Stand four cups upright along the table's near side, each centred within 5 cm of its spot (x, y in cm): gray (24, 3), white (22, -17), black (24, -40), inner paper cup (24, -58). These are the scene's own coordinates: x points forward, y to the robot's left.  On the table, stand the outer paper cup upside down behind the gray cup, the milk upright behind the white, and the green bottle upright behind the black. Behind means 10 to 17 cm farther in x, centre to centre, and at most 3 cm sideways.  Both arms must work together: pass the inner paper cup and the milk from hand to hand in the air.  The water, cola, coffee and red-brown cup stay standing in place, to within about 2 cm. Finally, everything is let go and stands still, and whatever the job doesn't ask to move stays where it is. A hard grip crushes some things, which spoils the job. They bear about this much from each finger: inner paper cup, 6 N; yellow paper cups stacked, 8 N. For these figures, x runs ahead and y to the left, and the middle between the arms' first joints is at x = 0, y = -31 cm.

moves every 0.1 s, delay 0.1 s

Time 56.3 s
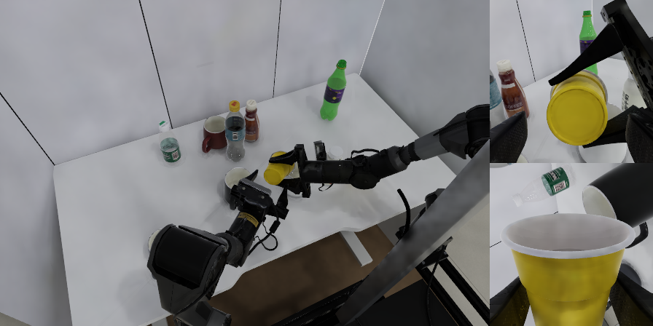C554 R519684383409534522522587456059 L520682373541514590590511457076

L505496507
L503495505
L503495503
L503495502
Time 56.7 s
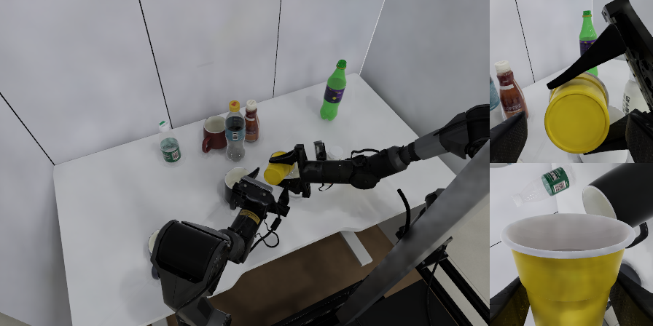C554 R519684383409534522522587456059 L521682375541514590590511457076

L502495502
L502496502
L502497502
L501498501
hold
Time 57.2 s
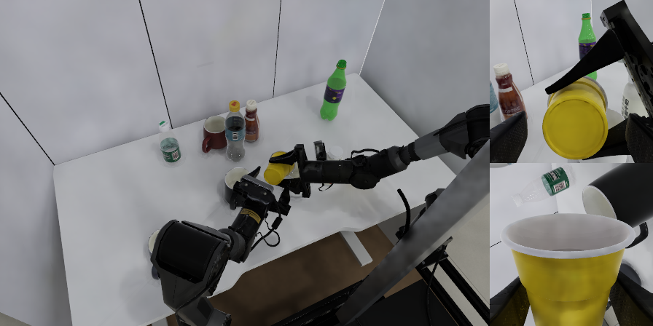C554 R519684383409534522522587456059 L522681375542513590590511457076

hold
hold
L500499501500500500470
L500500500500500500470
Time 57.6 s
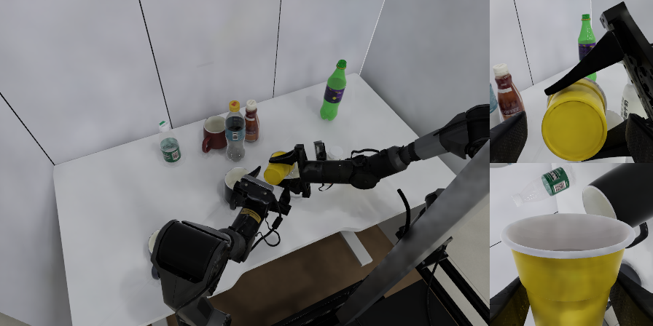C554 R519684383409534522522587456059 L522681375542512590590510457063

L500500500499500500484
hold
hold
hold
hold
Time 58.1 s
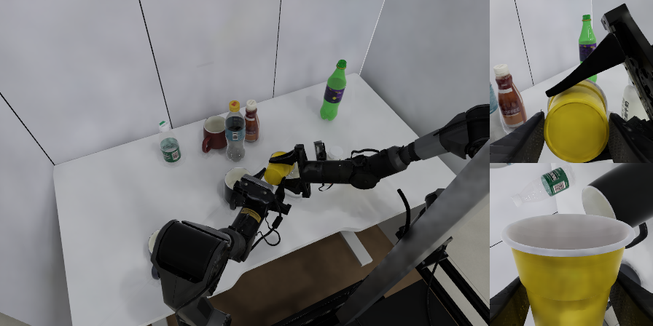C554 R519684383409534523522587456059 L522681375542513590590510457048

hold
hold
hold
hold
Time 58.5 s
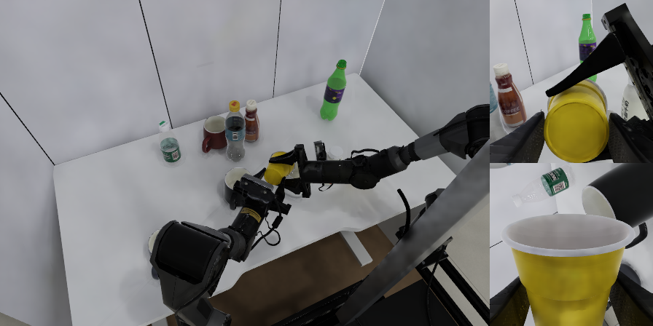C554 R519684383409534523522587456059 L522681375542513590590510457048

L500500500500500500506
L499500500500500500506
hold
hold
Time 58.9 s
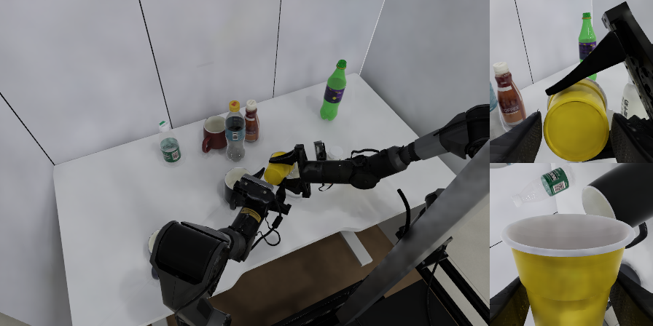C554 R519684383409534523522587456059 L522681375542514590590509457053

hold
hold
L500500500501500500492
L500500500501500500492
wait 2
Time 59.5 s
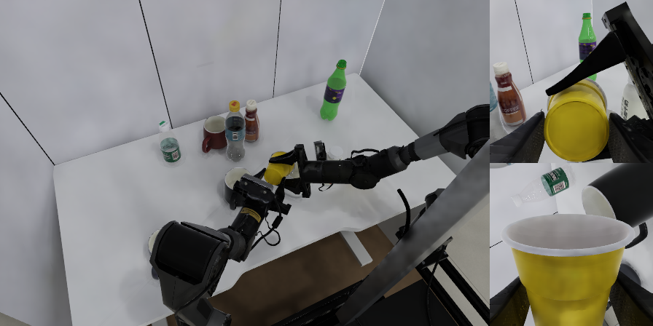C554 R519684383409534523522587456059 L521681375542513590590509457048

hold
hold
hold
hold
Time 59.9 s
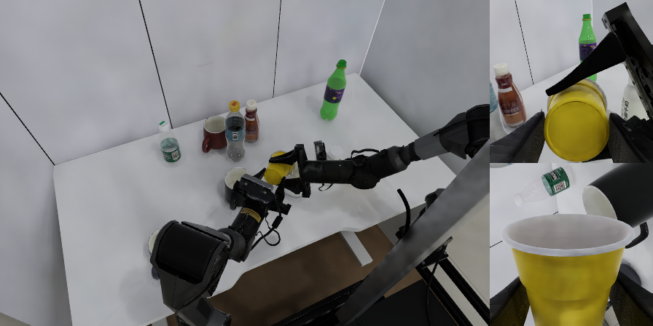C554 R519684383409534523521587456059 L521681375542513590590510457048

hold
hold
R500501501500500500520
R500501500500500500520
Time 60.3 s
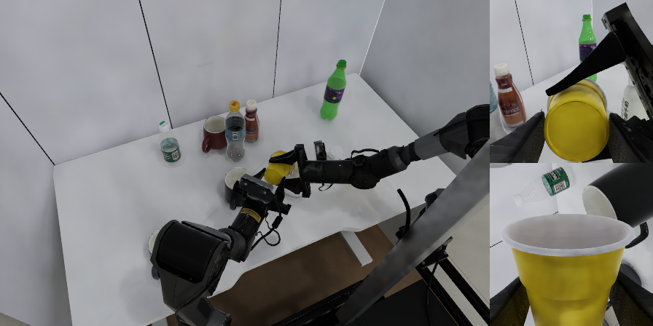C554 R519684383409534523521587456068 L521681375542512590590510457048

R500501500500500500510
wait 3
R505500499
R510498498
R519495495
